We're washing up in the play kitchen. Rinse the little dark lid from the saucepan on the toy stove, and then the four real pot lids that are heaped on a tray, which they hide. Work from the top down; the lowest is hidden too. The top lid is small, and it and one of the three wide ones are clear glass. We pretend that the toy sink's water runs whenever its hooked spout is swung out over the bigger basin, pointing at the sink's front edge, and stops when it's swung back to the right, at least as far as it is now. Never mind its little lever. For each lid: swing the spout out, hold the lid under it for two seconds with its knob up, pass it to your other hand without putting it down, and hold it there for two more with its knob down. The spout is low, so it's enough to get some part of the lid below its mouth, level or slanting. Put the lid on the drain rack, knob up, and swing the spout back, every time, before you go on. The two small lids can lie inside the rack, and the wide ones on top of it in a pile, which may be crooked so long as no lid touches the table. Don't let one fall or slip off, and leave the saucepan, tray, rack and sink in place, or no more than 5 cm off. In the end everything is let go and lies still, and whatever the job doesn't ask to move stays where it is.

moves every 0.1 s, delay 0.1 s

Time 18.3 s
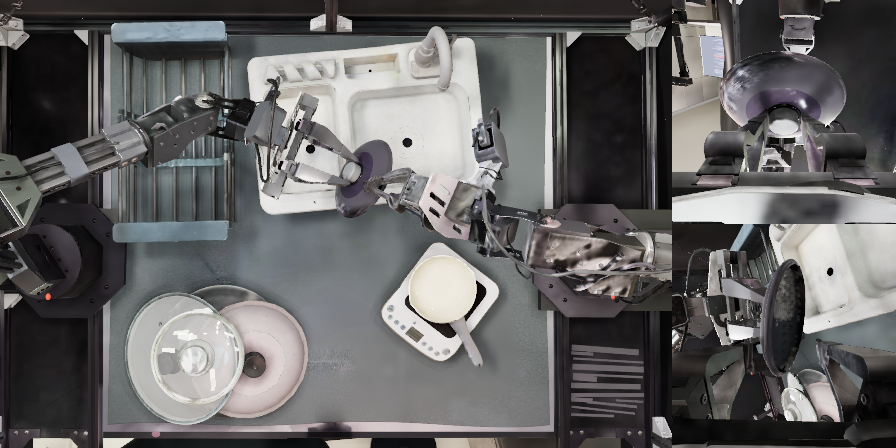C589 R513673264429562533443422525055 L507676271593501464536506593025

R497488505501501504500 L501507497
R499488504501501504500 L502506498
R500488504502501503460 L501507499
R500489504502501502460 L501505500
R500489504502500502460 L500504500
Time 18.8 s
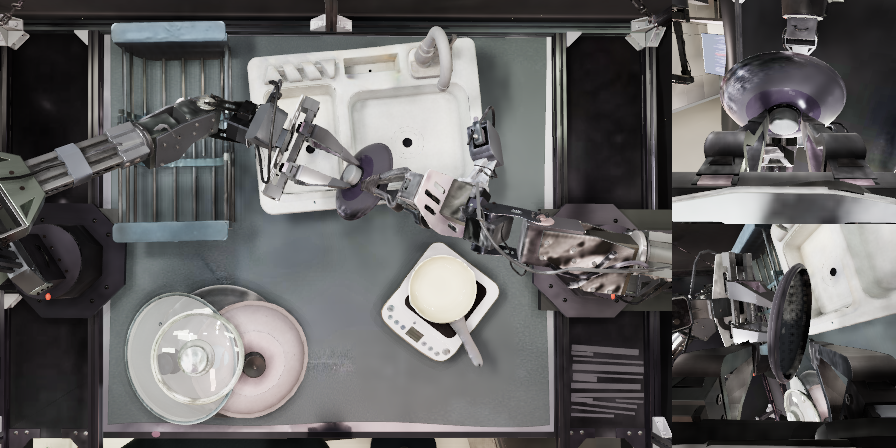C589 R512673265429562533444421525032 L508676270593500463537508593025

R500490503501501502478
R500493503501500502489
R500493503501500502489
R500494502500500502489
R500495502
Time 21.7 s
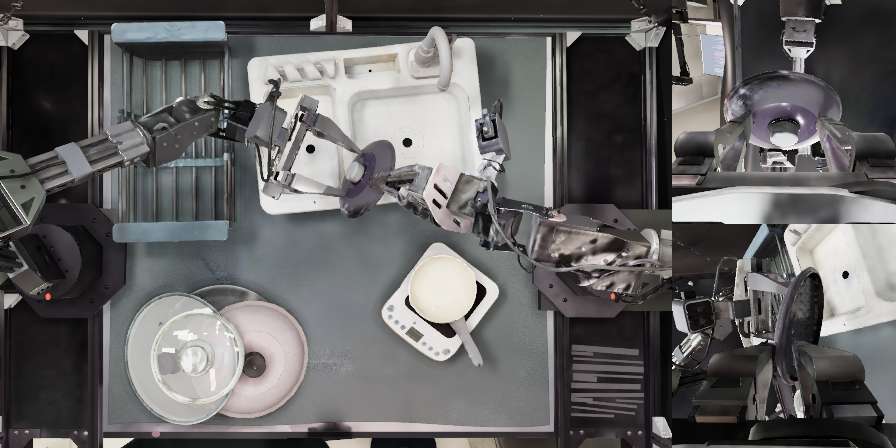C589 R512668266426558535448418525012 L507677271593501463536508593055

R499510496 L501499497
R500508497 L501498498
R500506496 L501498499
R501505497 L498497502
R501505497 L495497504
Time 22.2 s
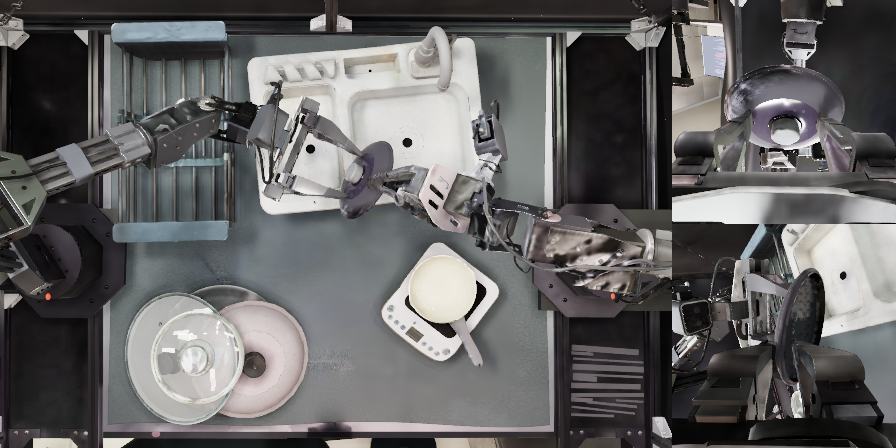C589 R511669266427559535446419524012 L508678270593501463537508593055

R501503499 L484498513
R501503499 L473498521
R502503500499499498490 L459495534
R502503501499497497490 L450493540
R504505503498493495490 L452493537
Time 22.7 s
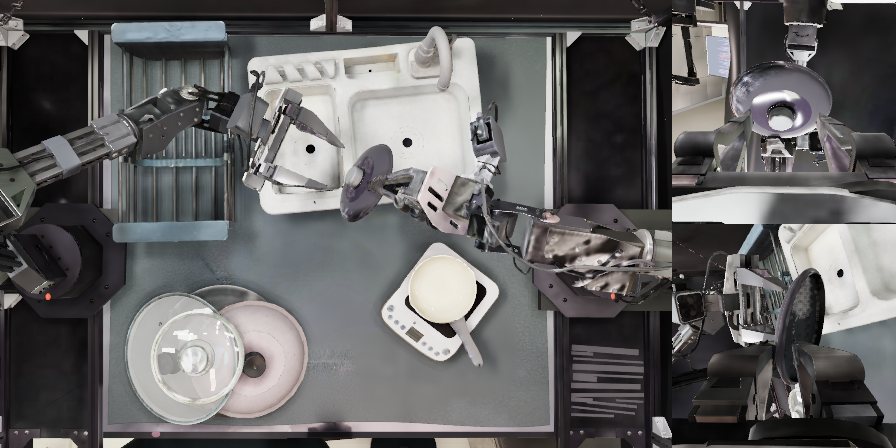C589 R511670265427560533445420524012 L499679275592501461538508592055

R504503506497489494490 L458494531
R506502508496485491490 L471495520
R506501508495481489490 L481494513
R507502509495477485490 L490495507
R509503510495474483490 L493495505
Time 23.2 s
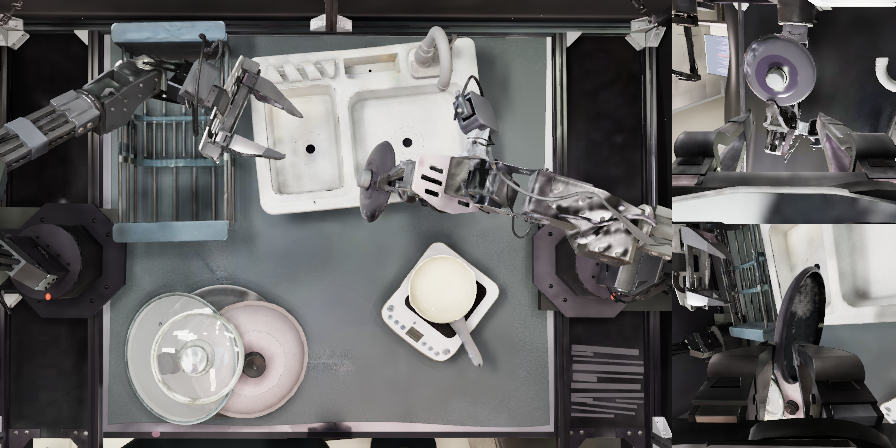C589 R515676266434574514427432508012 L486678284592501462538508592055

R511504510497470480490 L495495506
R512504510499468479490 L495495506
R513505510502468478490 L496495506
R513504511505468478490 L495495506
R513505513509469479490 L496496505
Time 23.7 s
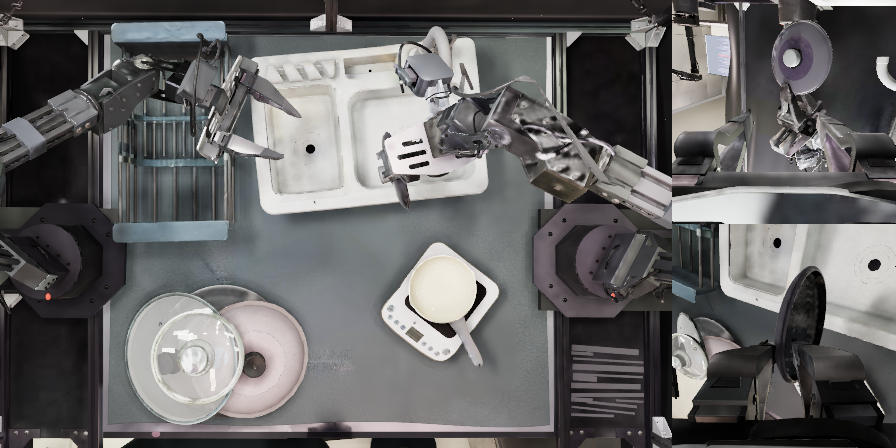C589 R521682270464593489413462468012 L486678284593501462538508592055

R514505514512469479490 L498498503
R514506512516468480490
R514505512518468481490
R514505513520469483490
R513505514522469485490
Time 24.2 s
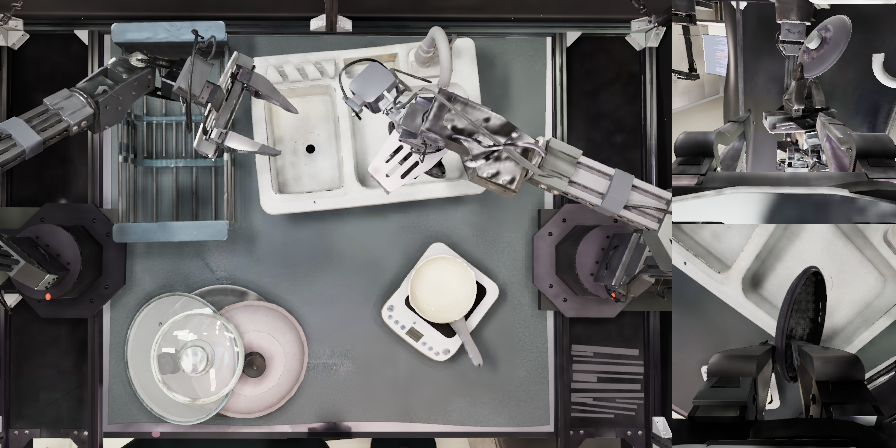C589 R529689275501600502434502425012 L485677285593501463537507593055

R513507515525470487490
R516511514527470488490
R517510515529471491490
R517508516530471494490
R516508517531472496490
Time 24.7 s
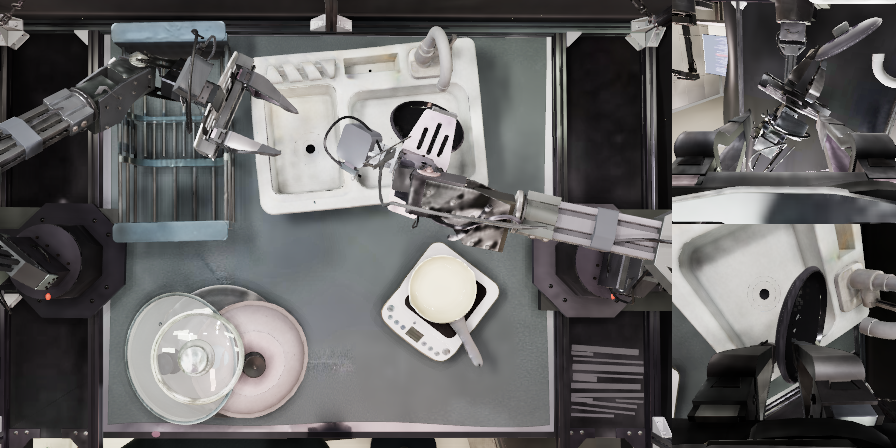C589 R536696282512590543477544413012 L485677285593501463537508593055

R516508517532473498490
R514507515530477501490
R513506513526479502490
R509503509519485502490
R506500506513490502490
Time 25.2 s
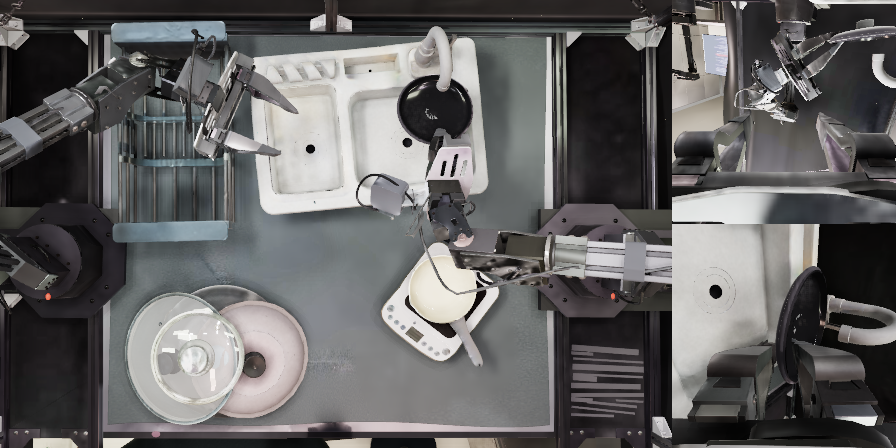C589 R542701289492563577507578438012 L485677285593501463537508593055

R503498503506496502490
R501497502503498502490
R501496501
R502497500
R501496500
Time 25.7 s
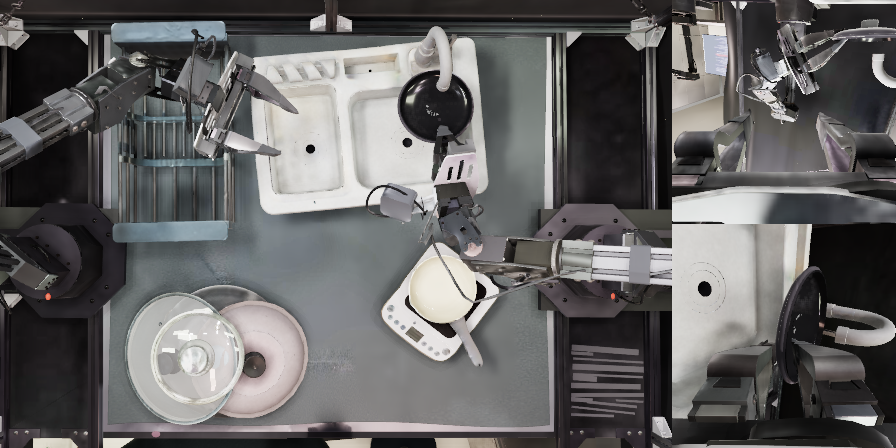C589 R543702290486556582512583445012 L485677285593501463537508593055

R501496500
R501497500
hold
hold
hold
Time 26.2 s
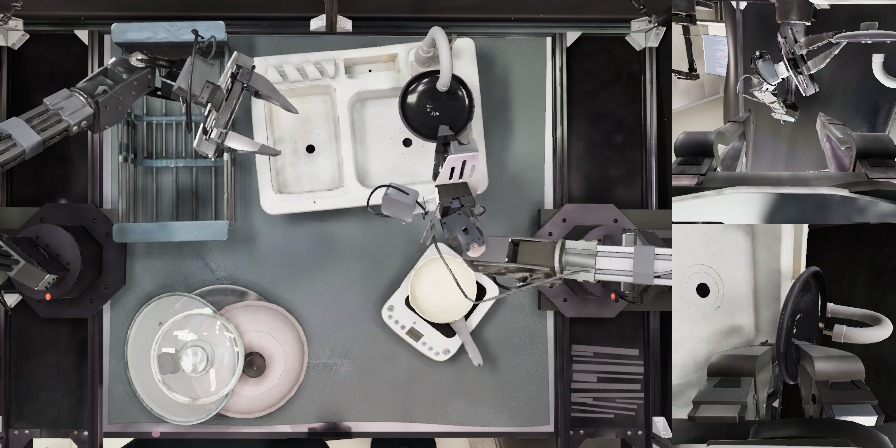C589 R543701290486556582509583445012 L485677285593501463537508593055

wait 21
R500500500499501500490
R499500500498502500490
R497497497492506499490
R492493495487509499490
R488489492479516500490
R486488489473522501490
R483486486469526504490
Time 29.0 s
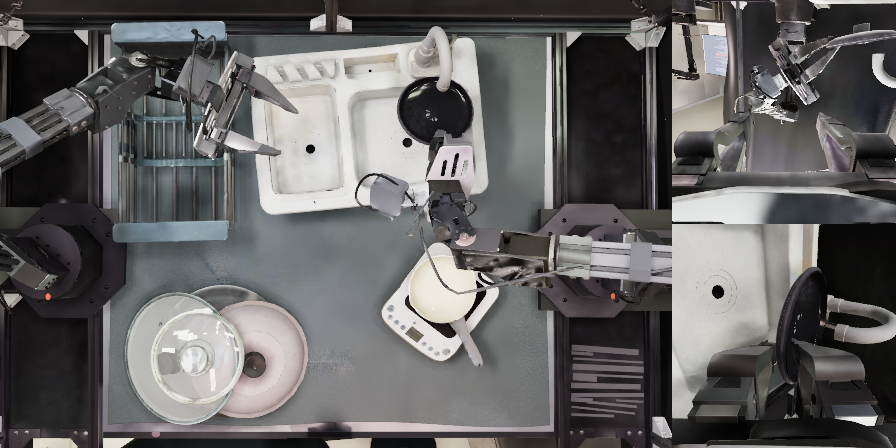C589 R541698287497570571503572430012 L485677285593501463537507593055

R481484485468528506490
R481483484468529508490
R480482484469529510490
R480483485471528513490
R479482486473529516490
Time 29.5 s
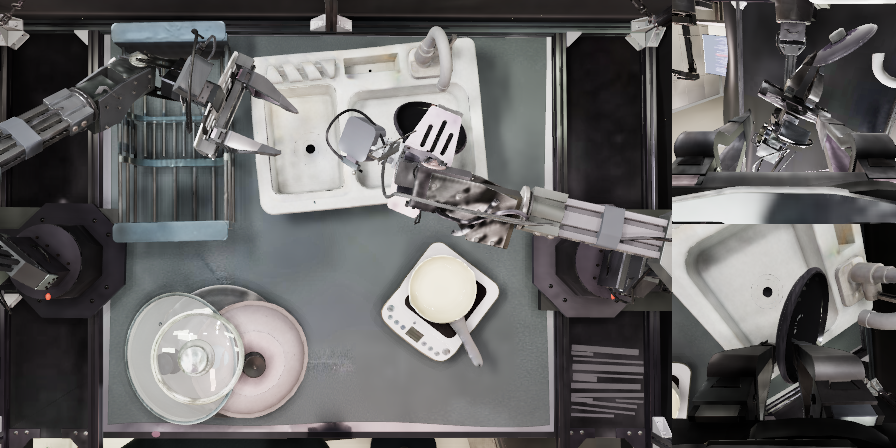C589 R534692280512595530463532413012 L485677285593501463537507593055

R479483487475530518490
R479483487477531520490
R479483487480531522490
R478481488482531524490
R479478488486532526490
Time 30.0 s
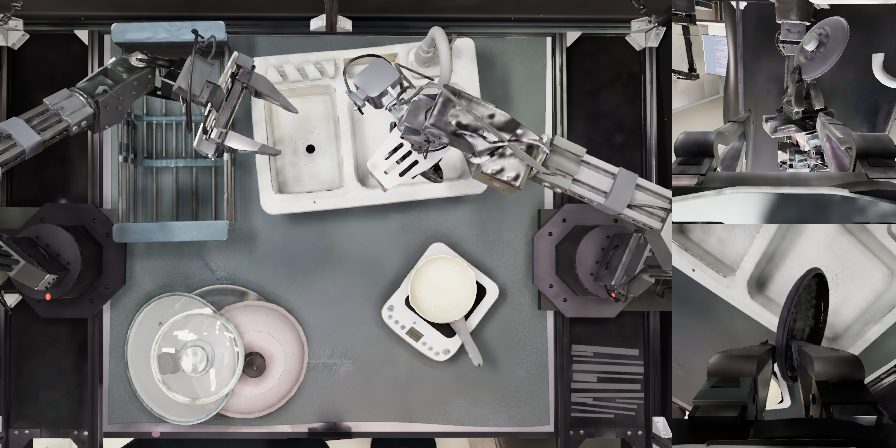C589 R526686274492599494423490437012 L485677285593501463537507593055

R481479488488532526490
R482480489491532527490
R481481489493533528490
R482482491497533528490 L501500498
R482481491499532527490 L501500499
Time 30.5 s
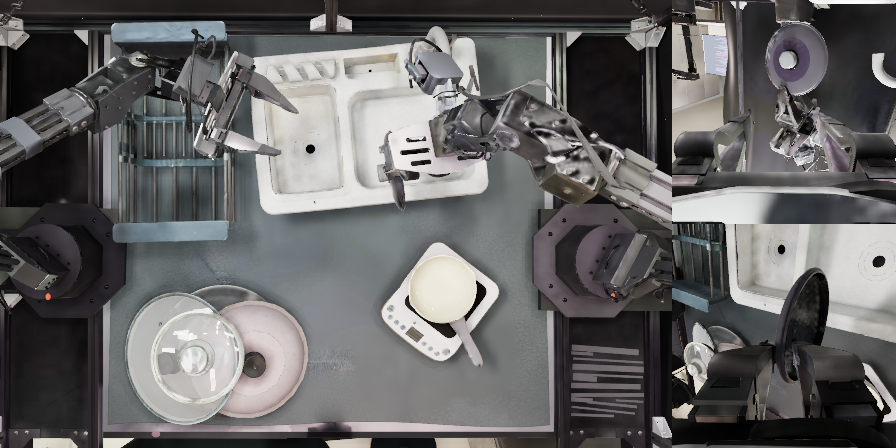C589 R519679270452587495414451487012 L485677285593501463537507593055

R484483489502529524490 L507497493
R486486491504527522490 L513496488
R488488494506521518490 L522494479
R489490495508517515490 L528491473
R492493497507512510490 L526490474
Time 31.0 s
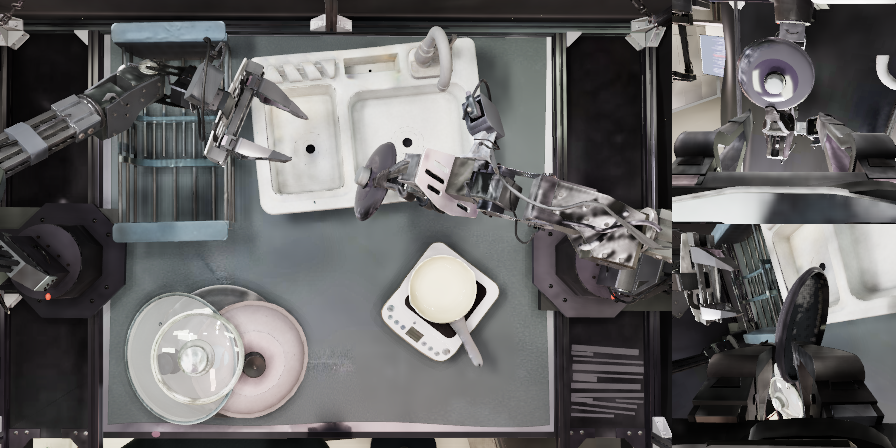C589 R513672267430567523437426524012 L490677282593502464536508593055

R494495497507507506490 L522491478
R496497499506503503490 L514492487
R498499500504500501490 L508494492
R498500499503498500490 L503495496
R498501500 L502496497
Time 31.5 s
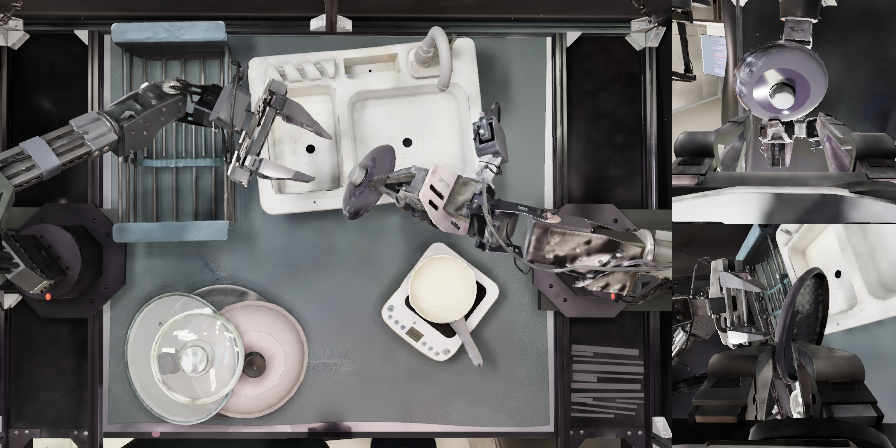C589 R512670266428560534446420527012 L497675275593502464536508593055

R498501500 L501496497
R498501499 L501496497
L501497497
R499502499 L501496497
R499502500 L501498497
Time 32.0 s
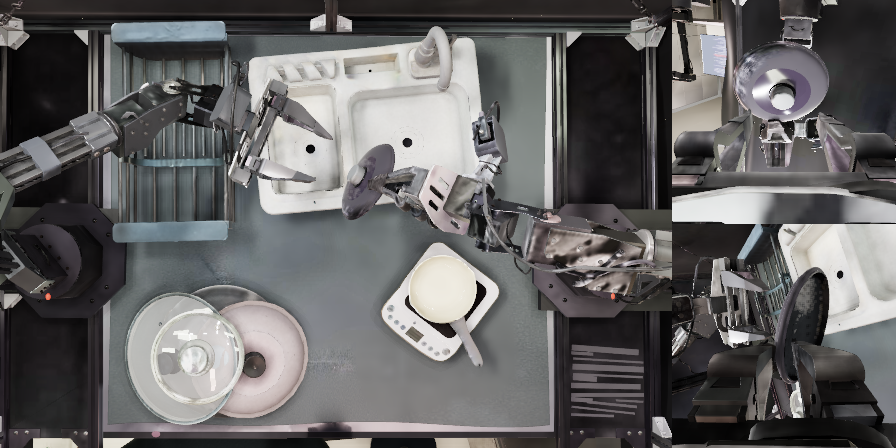C589 R512670266427560534446420525012 L497675275593501463536508593055

L500498499
hold
hold
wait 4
L503501499499500498500
L506502499498500496500
